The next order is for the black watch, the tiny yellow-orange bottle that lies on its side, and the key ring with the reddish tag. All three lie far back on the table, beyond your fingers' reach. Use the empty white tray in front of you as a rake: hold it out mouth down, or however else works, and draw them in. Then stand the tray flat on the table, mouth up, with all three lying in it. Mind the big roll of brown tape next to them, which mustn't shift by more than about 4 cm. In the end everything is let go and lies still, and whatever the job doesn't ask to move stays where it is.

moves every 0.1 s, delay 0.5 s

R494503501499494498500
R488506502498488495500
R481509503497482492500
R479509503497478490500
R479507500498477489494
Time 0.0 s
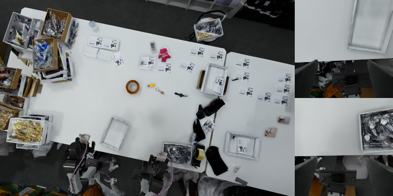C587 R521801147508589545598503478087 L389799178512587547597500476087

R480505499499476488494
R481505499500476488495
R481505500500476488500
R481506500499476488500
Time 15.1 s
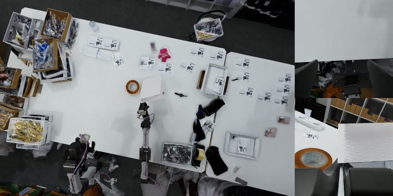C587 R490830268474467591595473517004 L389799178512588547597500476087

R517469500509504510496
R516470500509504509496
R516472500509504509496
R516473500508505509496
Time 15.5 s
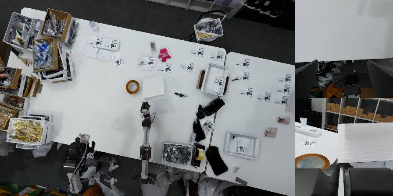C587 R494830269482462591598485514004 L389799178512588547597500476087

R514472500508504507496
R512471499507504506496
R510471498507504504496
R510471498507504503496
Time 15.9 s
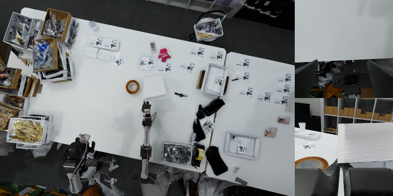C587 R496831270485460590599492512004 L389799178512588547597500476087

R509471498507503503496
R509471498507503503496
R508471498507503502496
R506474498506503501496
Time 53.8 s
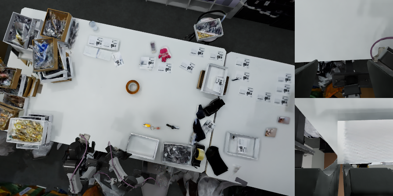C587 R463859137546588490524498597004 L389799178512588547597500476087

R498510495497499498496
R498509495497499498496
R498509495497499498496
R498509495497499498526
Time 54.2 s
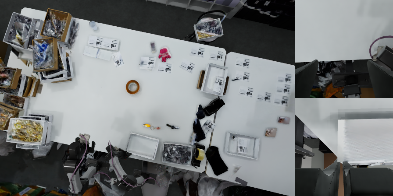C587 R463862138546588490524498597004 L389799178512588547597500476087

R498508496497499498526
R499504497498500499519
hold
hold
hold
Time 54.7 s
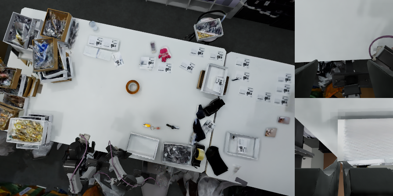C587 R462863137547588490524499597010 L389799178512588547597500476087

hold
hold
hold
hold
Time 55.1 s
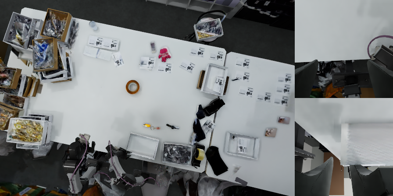C587 R462865137547587488523500597029 L389799178512588547597500476087

R502485502
R503471505
R505469521502500505500
R506474538505500510500
R510478538505500510500
R514481539504500509500
R515483541504499510500
R517485545504499510500
R520489546504498510500
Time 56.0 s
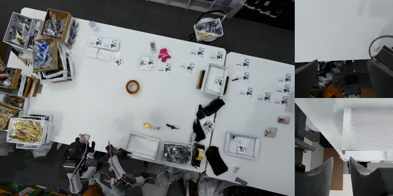C587 R464859139548587485524504597029 L389799178512588547597500476087

R520493545503498510500
R520497544502497509500
R520499544502497509509
R521499544502497510509
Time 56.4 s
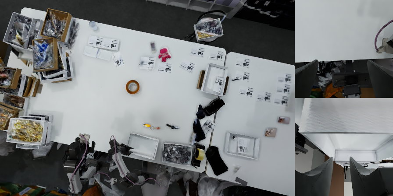C587 R469856151540591486526503597029 L389799178512588547597500476087

R521499544503497510505
R523499544504497511507
R524500543504497511507
R524500542504497511500
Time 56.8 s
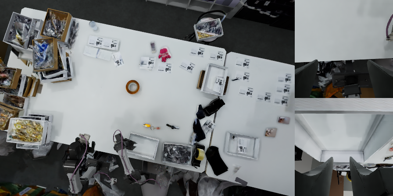C587 R476854163532594488526504597033 L389799178512588547597500476087

R525502541504497511506
R526503540505497511506
R526503537504497511500
R517501526503497508500
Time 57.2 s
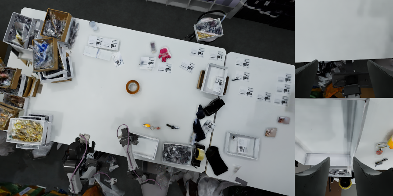C587 R484854176523597490525504597044 L389799178512588547597500476087

R514502522503497507505
R513502520503497507505
R513503521504498507500
R516503518503499506500
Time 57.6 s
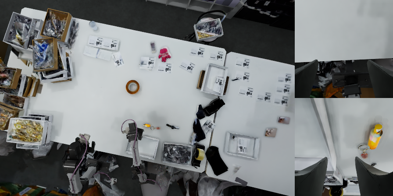C587 R492856188513599494524503597050 L389799178512588547597500476087

R514502515503500505500
R511501513503499504500
R509500511503499504500
R510500511503499504500
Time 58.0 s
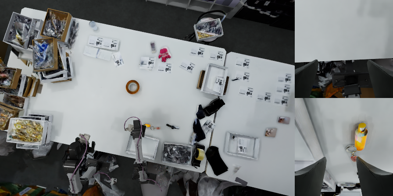C587 R496857194507600496521502598054 L389799178512588547597500476087

R511501511503500504500
R511502512503500503500
R510502511502500503500
R507500509502500503500
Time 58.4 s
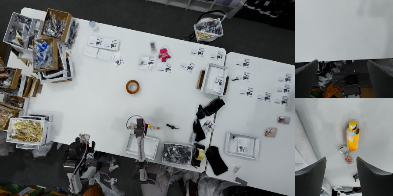C587 R499859197504600498520502598054 L389799178512588547597500476087

R506499506502501502500
R505498505
R505498505
R505497505
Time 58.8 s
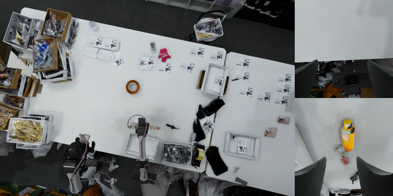C587 R501859199502600499520501598054 L389799178512588547597500476087

R505497505
R505498503
R504500501
hold
hold
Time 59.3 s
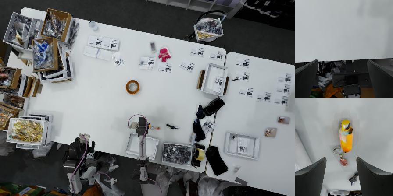C587 R501859200501600499520500598054 L389799178512588547597500476087

hold
hold
R499511502500499500500
R498519503500498500500
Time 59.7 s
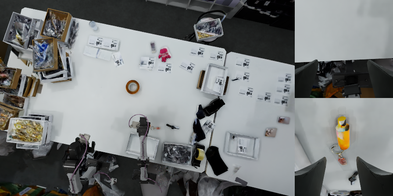C587 R502859200500600500521500598054 L389799178512588547597500476087

R498521500
R498520496497498500500
R498518497
R497517497
R497515496498498500500
R497512497
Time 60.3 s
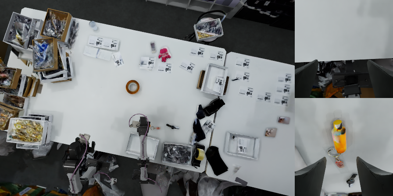C587 R502863202500600501520499598054 L389799178512588547597500476087

R497512496
R497512497
R497514496
R497512496
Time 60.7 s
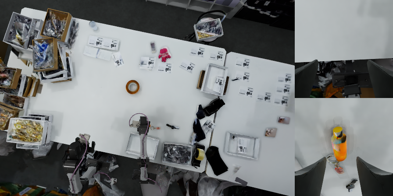C587 R502867202500600501519499598054 L389799178512588547597500476087

R498509495
R498507495
R497505496
R497504497
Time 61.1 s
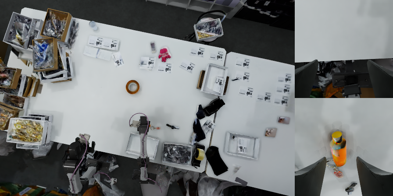C587 R502870202500600501518499598054 L389799178512588547597500476087

R497504497
R498504497499500500491
R499501498499500500491
R500499499500500500494
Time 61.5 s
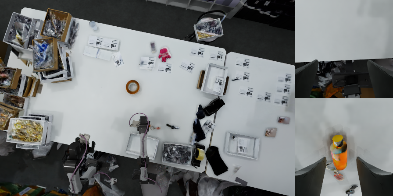C587 R502871202500600501518499598054 L389799178512588547597500476087

hold
hold
hold
R500498501501500500460
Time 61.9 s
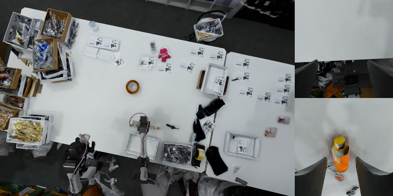C587 R502872201500600500518500598046 L389799178512588547597500476087

R500498501501500500460
R500498500500500500475
R500498500500500500476
R500498501500500500476
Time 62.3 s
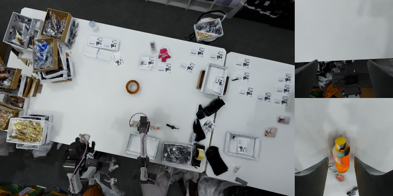C587 R502872201500600499518501598045 L389799178512588547597500476087

R500498501500500500475
R500498501
R500498502
R500498502
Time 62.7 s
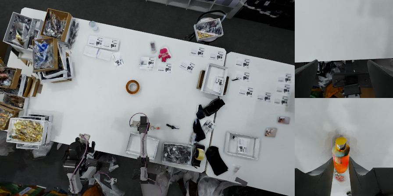C587 R502873201500600499518501598025 L389799178512588547597500476087

R500498502
R500498502
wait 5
R498484496501500499490
R496467492
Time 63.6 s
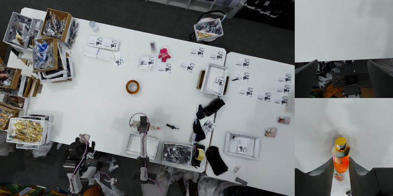C587 R502872202500600500518500598025 L389799178512588547597500476087

R488452482502501498490
R480438478506501498490
R474441472508502498490
R474454466506503499490
R476471463502504499490
R486485474501505499490
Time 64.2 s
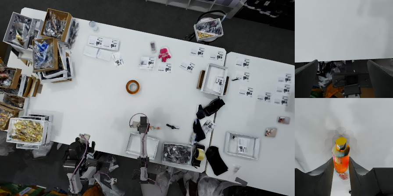C587 R502870198500600495518505598025 L389799178512588547597500476087

R485491473501505499490
R482491469502505499490
R476489462502504499490
R481486473504503499490
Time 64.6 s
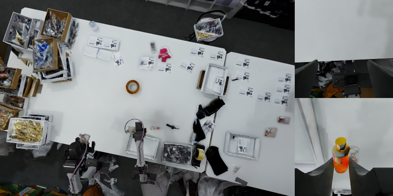C587 R493854188500600499517501599025 L389799178512588547597500476087

R483491472504504500490
R484498469503505500490
R480502461501505500490
R484499471502504500490
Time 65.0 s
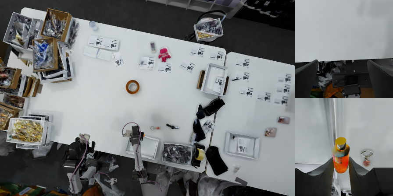C587 R485854178500600497519503598025 L389799178512588547597500476087

R485503472503504500490
R485510471503505501490
R483513466501504501490
R488508474501504501490
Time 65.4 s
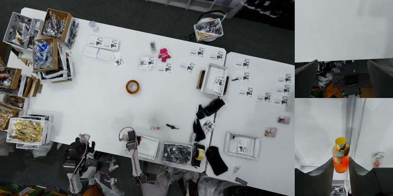C587 R479855169501600497520503598025 L389799178512588547597500476087

R492509482502504501490
R495511487503504501490
R496513486502503501490
R496511487
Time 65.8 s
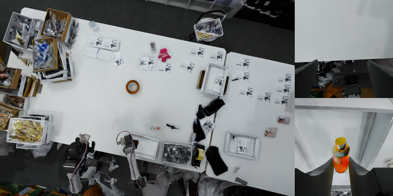C587 R474860160500600497521503598025 L389799178512588547597500476087

R497507489
R497505492
R498505493
R499505494
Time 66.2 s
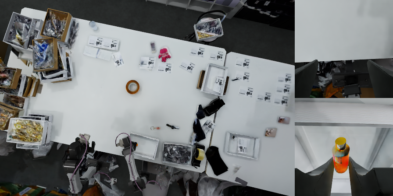C587 R473865158500600498523502597025 L389799178512588547597500476087

R499506493
R499507493
R499506493
R500505493
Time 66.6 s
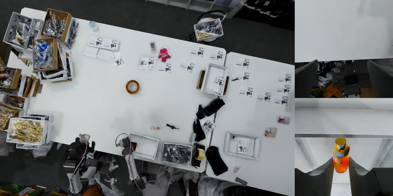C587 R472868157500600498523502597025 L389799178512588547597500476087

R500504492
R500503493
R500503493
R499503493500501500516
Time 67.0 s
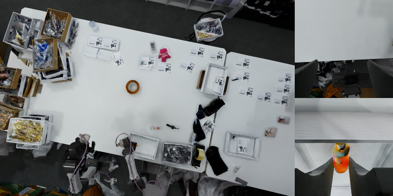C587 R472869157499600500523501597025 L389799178512588547597500476087

R499503493500501500516
R499501494500501500514
R500498497
R500497500
R500496501
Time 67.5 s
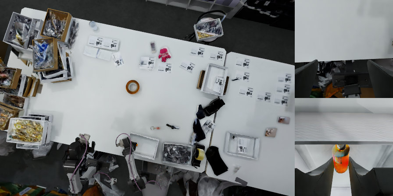C587 R472870156499600499524501597026 L389799178512588547597500476087

R499497501
hold
hold
hold
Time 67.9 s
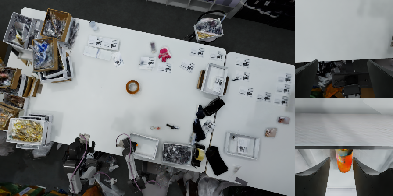C587 R472871155500600498524502597040 L389799178512588547597500476087

hold
R503484501
R505467503
R516457517501498500500
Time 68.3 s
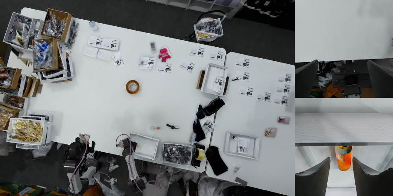C587 R472870155499600499525501597040 L389799178512588547597500476087

R525455535505495501500
R535469540505494501500
R539481537503492500500
R538489534501491499500
R526497524499492498500
R527503523497492498500
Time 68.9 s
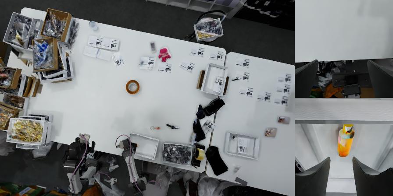C587 R475860156500600497525502597040 L389799178512588547597500476087

R532504525497492498500
R540503531498492498500
R531503523498493498500
R530505522498493498500
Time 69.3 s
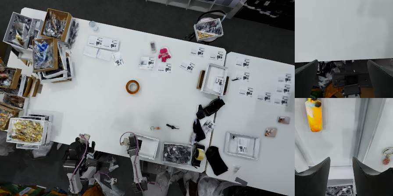C587 R486853167499600503521498598040 L389799178512588547597500476087

R534506524498492498500
R541507528498492498500
R533507520497494498500
R532509520498493498506
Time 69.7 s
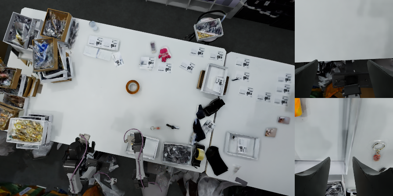C587 R495853173499600502517498598040 L389799178512588547597500476087

R535509522498492498506
R541511525498492498500
R534511518497494498500
R530513516497493498500
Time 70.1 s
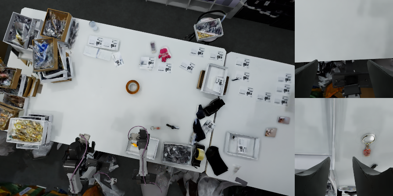C587 R505853180499600502513498599040 L389799178512588547597500476087

R526514515497493498500
R527515515498494499500
R527516511497495499500
R523514508497496499500
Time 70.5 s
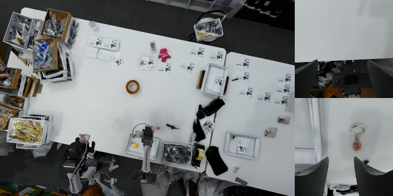C587 R514854186500600503509497600045 L389799178512588547597500476087

R518514507497496499500
R515514506497497499500
R514515505496497499500
R515516505496498499500
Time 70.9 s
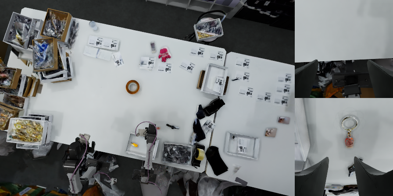C587 R519856191500600503504497600045 L389799178512588547597500476087

R515516505497498499500
R516516504497498499500
R514514503497498499500
R512512503497498499500
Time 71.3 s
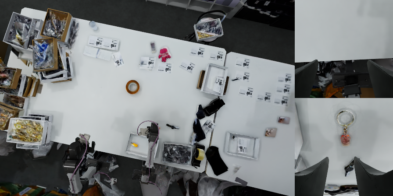C587 R522857193500600504502496600045 L389799178512588547597500476087

R510511502497499499500
R510510502
R510511502
R510511502
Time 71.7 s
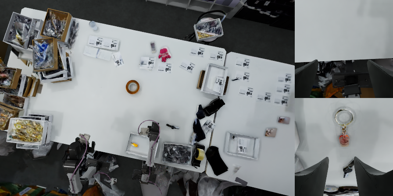C587 R524859193500600502501498600045 L389799178512588547597500476087

R508510499
R506505499
R503500500
hold
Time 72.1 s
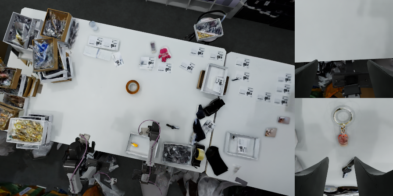C587 R524859194500600503500497600045 L389799178512588547597500476087

hold
hold
hold
R500511500
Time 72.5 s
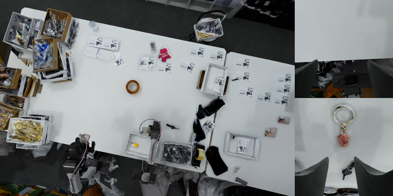C587 R526861194500600500500500600045 L389799178512588547597500476087

R500519500
R500522498
R499525493497500501500
R499524494
R499522494
R498519494
R498516494
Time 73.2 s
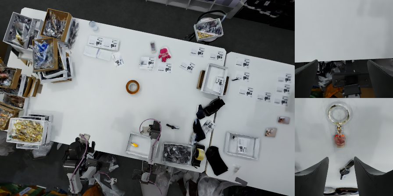C587 R526864195501600502500498600045 L389799178512588547597500476087

R498516494
R498516494
R498517494
R498516494
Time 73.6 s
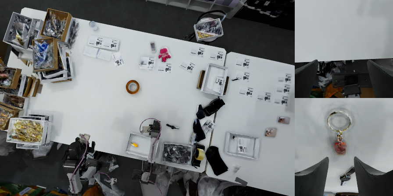C587 R526869195501600502499498600045 L389799178512588547597500476087

R498514494
R498511494
R498509494
R498509494
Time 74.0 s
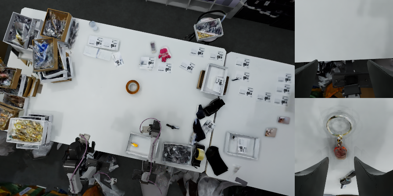C587 R527871195501600502499498600045 L389799178512588547597500476087

R498509494
R498508495498500501492
R499505496499500501492
R499503498500500501495
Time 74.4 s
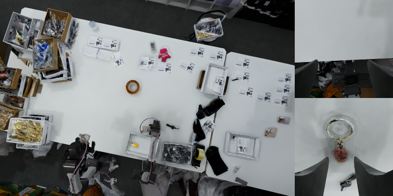C587 R526872195501600501499499600045 L389799178512588547597500476087

R499503498
R499503498
R499503498
R499503498499500501462
R499503498499500501462
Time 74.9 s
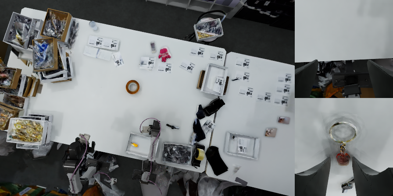C587 R526874194501600500499500600038 L389799178512588547597500476087

R498503499500500501478
R498503499500500501478
R498503498499500501478
R498503498
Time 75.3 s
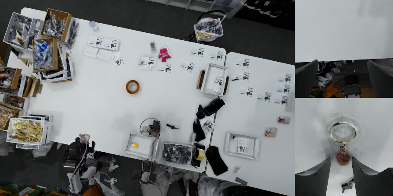C587 R527874194501600500499500600023 L389799178512588547597500476087

R498503499
R498503499
R498503499
R498503499
R498503499
R498503499
R498503499
R494488494500501501490
R489474490
R480458482501504500490
R472443477503506500490
R463435476507508499490
R457436474509508498490
R457453470507509499490
